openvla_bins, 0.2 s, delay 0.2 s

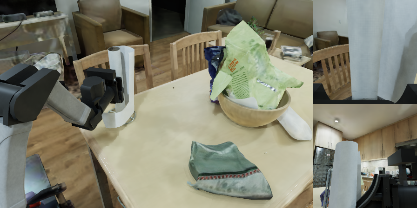R -156 -56 877, 21 -57 80, 98 12 -17, 39. Camera 603, 0 -81 -59

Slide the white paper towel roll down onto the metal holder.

129 128 128 128 128 128 98
